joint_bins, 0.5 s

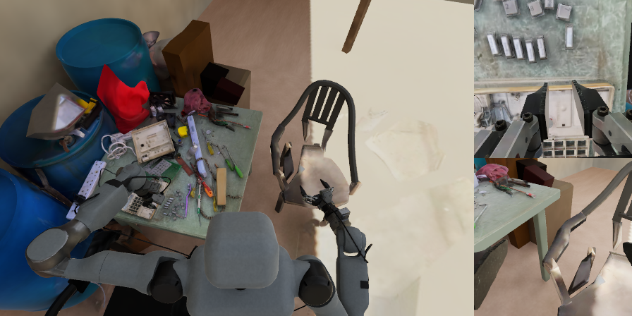R joints -101 61 72 134 40 -30 -27, 420 -313 181, 92 30 -27, 31 -95 2, 100. L joints 95 13 -50 -108 -11 7 73, 355 416 49, 0 0 -100, -97 24 0, 22. Camera -97 -3 1207, 53 2 -85, 1 -100 -1

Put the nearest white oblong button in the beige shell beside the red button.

128 128 128 128 128 128 128 255 119 131 139 114 128 130 124 58
